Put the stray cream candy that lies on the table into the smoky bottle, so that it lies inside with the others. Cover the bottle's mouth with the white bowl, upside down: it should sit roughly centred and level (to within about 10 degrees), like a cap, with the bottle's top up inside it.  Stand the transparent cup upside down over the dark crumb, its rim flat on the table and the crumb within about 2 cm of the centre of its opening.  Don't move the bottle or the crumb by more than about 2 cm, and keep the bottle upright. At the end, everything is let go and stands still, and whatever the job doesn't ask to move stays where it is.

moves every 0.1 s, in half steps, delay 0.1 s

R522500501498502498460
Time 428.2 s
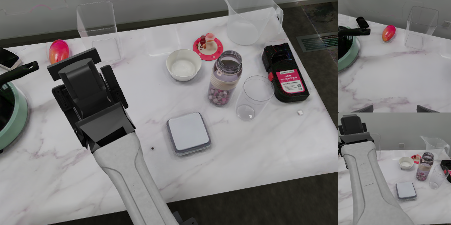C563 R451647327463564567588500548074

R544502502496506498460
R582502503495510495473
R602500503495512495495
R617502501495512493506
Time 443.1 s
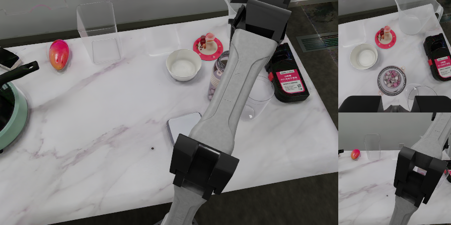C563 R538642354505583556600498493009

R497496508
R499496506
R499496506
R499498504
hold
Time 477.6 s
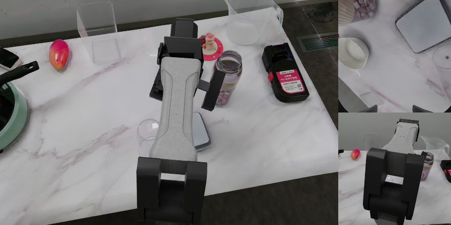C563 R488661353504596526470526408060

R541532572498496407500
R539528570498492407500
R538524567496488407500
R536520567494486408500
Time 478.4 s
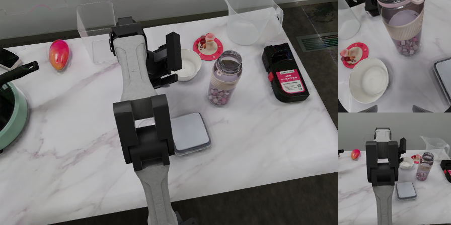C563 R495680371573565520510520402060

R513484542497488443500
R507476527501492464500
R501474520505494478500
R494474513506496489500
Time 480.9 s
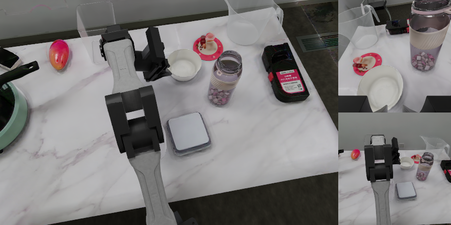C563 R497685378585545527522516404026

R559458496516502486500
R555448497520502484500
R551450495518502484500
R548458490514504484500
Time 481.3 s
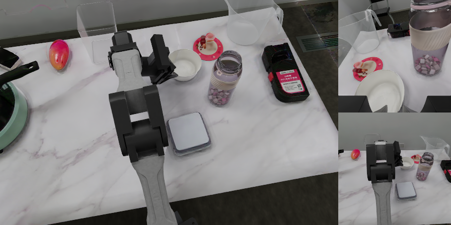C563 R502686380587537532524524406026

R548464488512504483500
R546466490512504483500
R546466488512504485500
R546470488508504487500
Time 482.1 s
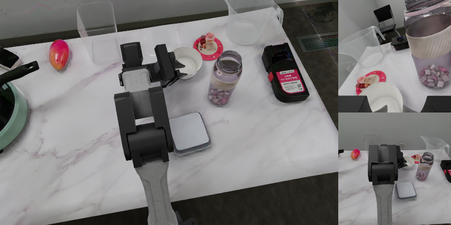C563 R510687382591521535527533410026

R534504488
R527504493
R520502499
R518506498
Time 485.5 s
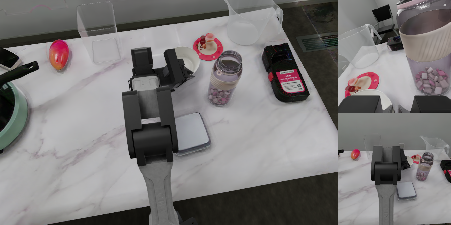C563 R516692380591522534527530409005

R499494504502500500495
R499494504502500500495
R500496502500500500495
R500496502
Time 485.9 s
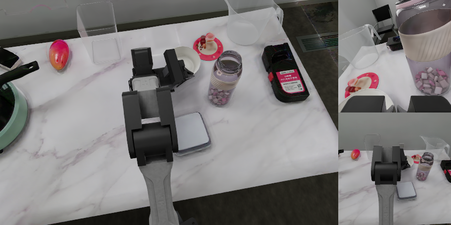C563 R516691380591522534527531409005

R500496502
R500496502
R500496502
R500496502
R500496502
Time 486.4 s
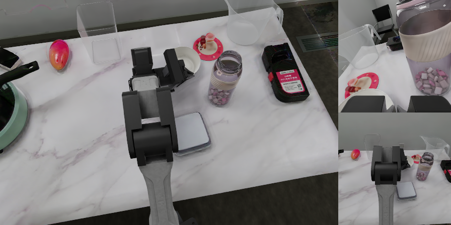C563 R516691380591522534527530409005

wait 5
R500472502
R500448502
R499408506487496490495
R496374514474490483496
R496360518457486474496
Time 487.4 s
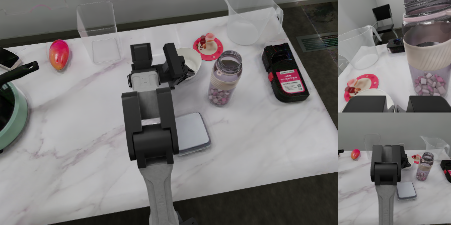C563 R516683381591522534530520407004

R496362516444484467496
R499378510434484463496
R501394504425486458496
R499404504421486457496
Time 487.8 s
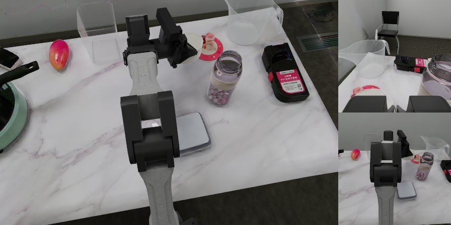C563 R517662385591518537539490408004

R497416506417486457496
R495434507413486456496
R493454511409486454496
R490466513403488453496
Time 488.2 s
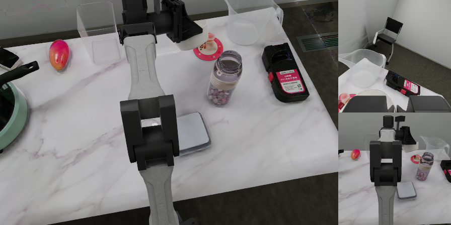C563 R518642386592512538539454420004

R490464515401488453496
R492460513403490455496
R494456511403492455496
R496460512403494455496
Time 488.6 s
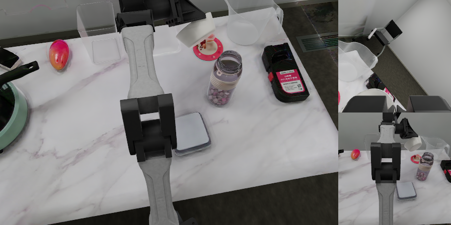C563 R520631388592510539530419450004

R500468512403496455496
R507480509401498457496
R513486508398502459496
R522494505398506463496
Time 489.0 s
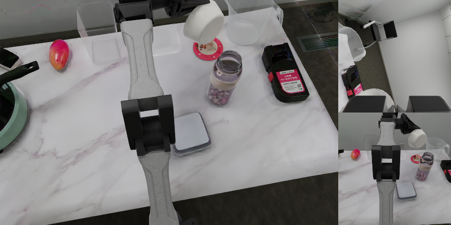C563 R521621388592508538512401490004

R528500504398508465496
R542514501401512467496
R549524498403516469496
R555540493399520473496
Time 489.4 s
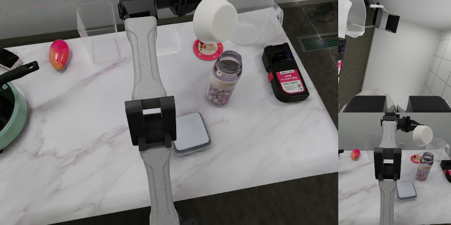C563 R526617386595509531497407536004

R558554491394522474496
R562574492396526476496
R562586490396528478496
R553612493404526479496
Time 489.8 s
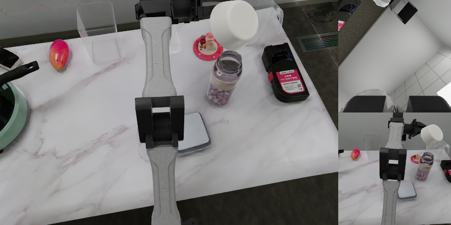C563 R537620381598510515494437578004

R542634499415522483496
R517628506439514488496
R499610510461506491496
R491576509479502493496
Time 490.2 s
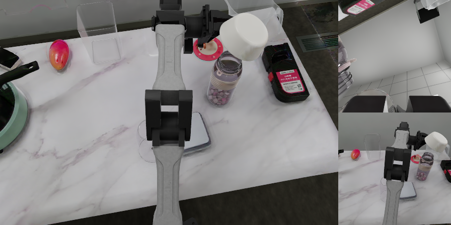C563 R543634380600508504499464593003

R491552507485502494496
R491534505487502494496
R494522503489502494496
R494522501488502496496
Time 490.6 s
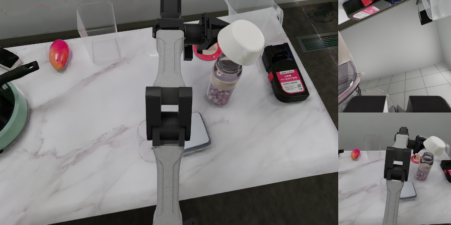C563 R543638381600507504499466594003

R494522501488502496496
R494518501492502497496
R496516501
R498518504
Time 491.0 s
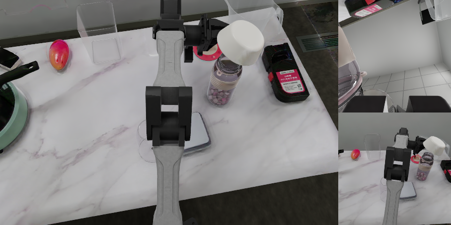C563 R542638380600506502499470595003

R497518506
R499516506
R499506504
R498494502
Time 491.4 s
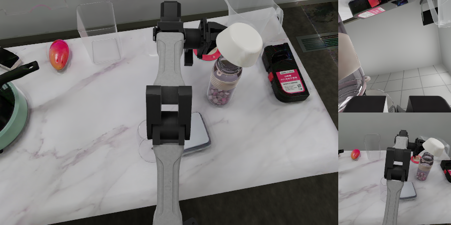C563 R542642381600505502500473596003

R498488500
R498490500
R500496500
hold
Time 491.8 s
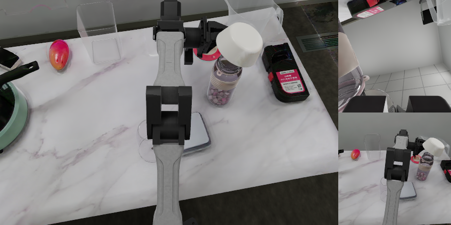C563 R542640380600505502500470596003

hold
hold
R494504501
R490508499500496500496
R486522500
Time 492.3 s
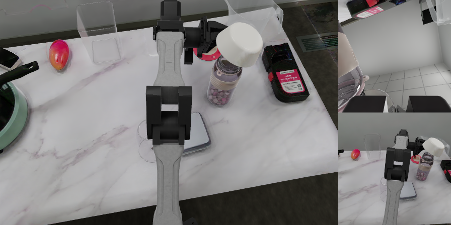C563 R542641380600505502500469595003

R482536500496494501496
R482540498494494501496
R482538496496494501496
R489518494
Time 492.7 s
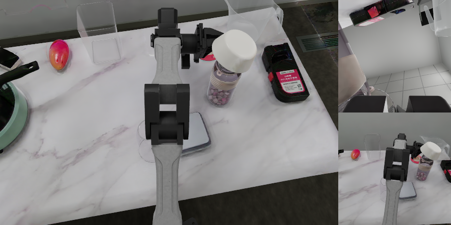C563 R540650381600505504498469595003

R491512495
R491508495
R491510495
R489512494
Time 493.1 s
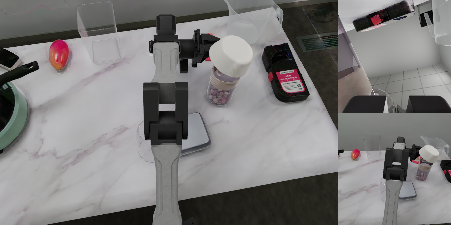C563 R539653381600505504497469595003

R491518495
R491522495498496500496
R492524497
R492524497492496501496
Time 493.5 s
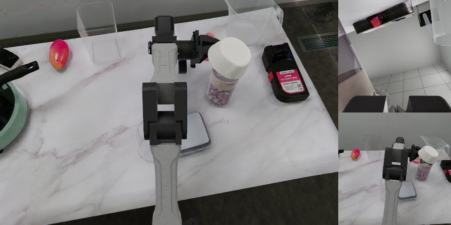C563 R538656381600505505497466594003

R492514497490496501496
R492504497492496501496
R494500497494496501496
R494498497494496503496
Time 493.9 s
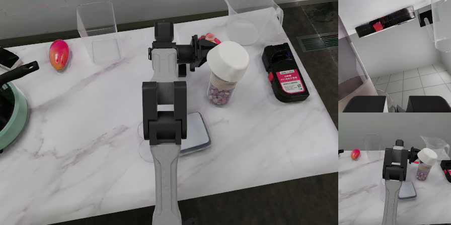C563 R538658381600504505497468595003

R494494497494496503496
R494494497496496503496
R494492499
R494492499
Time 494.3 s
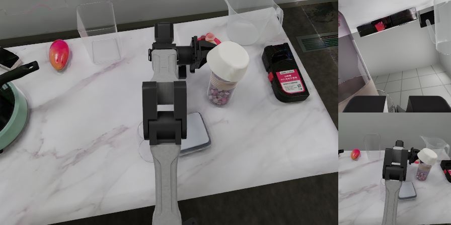C563 R538658380600504505497472596003

R496492499
R498492500504498502496
R500494498
R500494498
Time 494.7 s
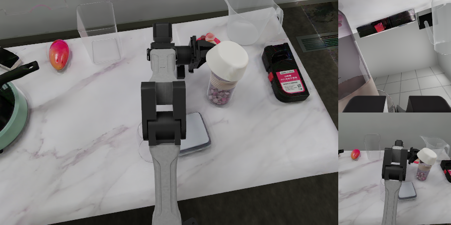C563 R537658381600506507495471596003

R500496498
R500494498
R500494500
R500494500
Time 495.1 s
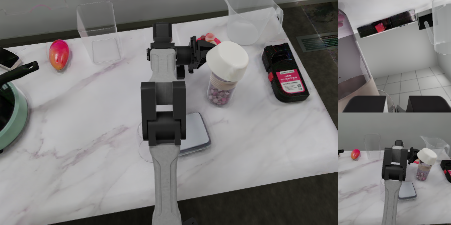C563 R537658380600506507495472596003

R500494500
R500494500
R500494500
R500494502
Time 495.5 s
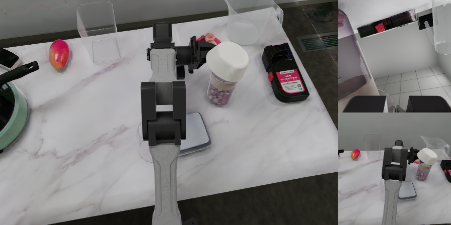C563 R537658380600506506496471596003

R500496502
R502498500
hold
hold
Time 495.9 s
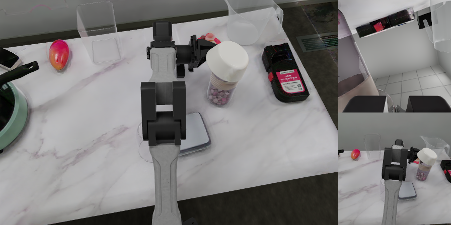C563 R537657380600506507496470595003

hold
hold
hold
R500504498
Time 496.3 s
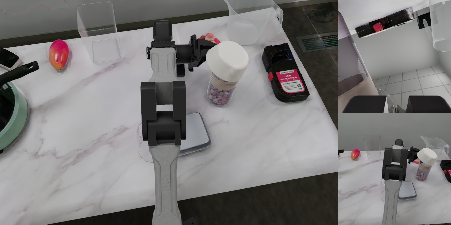C563 R537657381600506507495469595003

R500504498
R500504498
R500506500500500500514
R502510502502500500507
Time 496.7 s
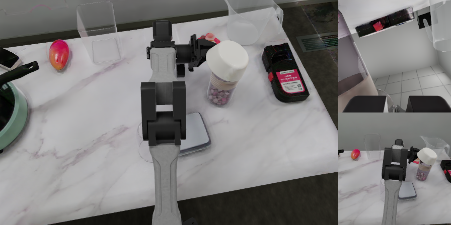C563 R537657381600506506496469595004

R499518504510500501506
R498524504516500502495
R494534503524498503500
R491540505533496506500
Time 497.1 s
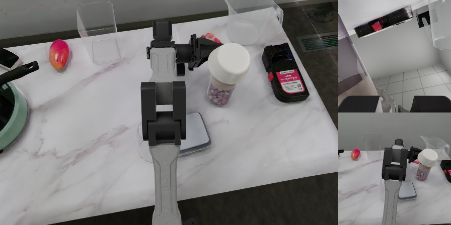C563 R537657380600505506496463593011

R491544505535496509500
R489550505533494510500
R488552513529492512500
R485552520525490511500
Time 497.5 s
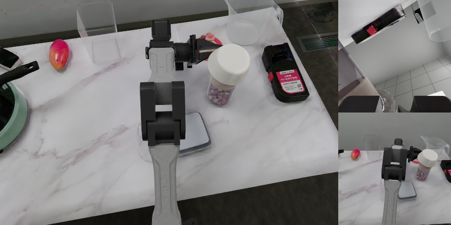C563 R536658380600505508496448585011

R471544537516486514500
R457536549506480515500
R446524560505474521500
R442512561501470524500
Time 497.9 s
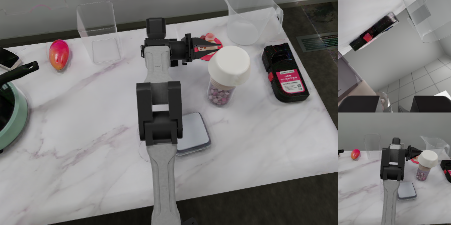C563 R531658384598509515493444583011

R448498556492468529500
R455492553488466531500
R462494547488468529540
R466488544489472525540
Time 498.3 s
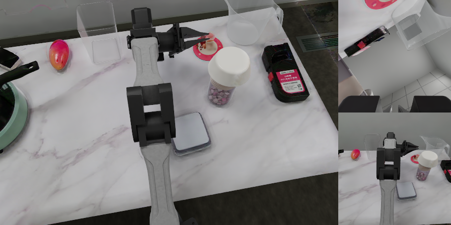C563 R523654390594521527487449585025

R469476536489476519540
R472468533496480516527
R481486524498486512513
R488502519499490510500
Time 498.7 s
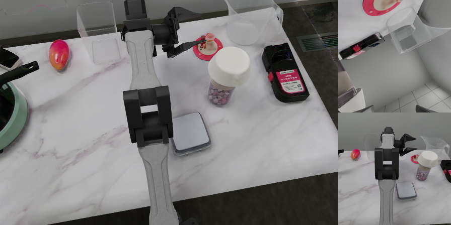C563 R520648393590528533483452586073

R492514515499492508500
R492512515499494506500
R492512513501494506500
R493512511501494506500
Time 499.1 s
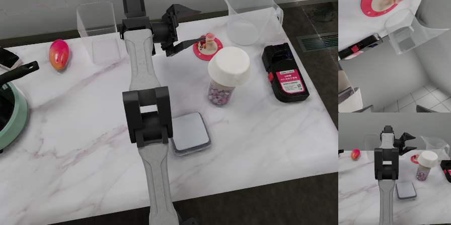C563 R520648394589529534482453586073

R493512511499496506500
R495510507
R495508505
R498518504
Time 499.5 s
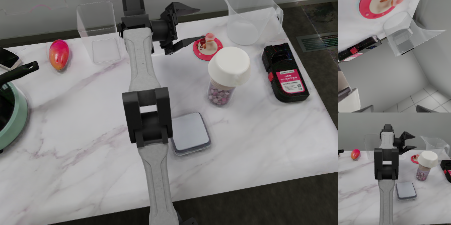C563 R519647394588531536481452586073

R499522504
R500518502
R500514502
R500504500
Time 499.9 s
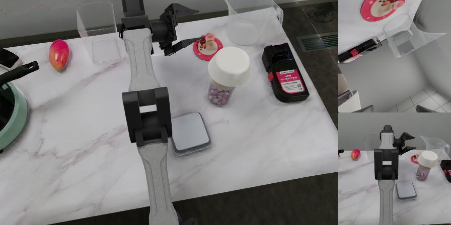C563 R519650395588531536481453586073

R502496498
R502492498
R500492498
R502492498
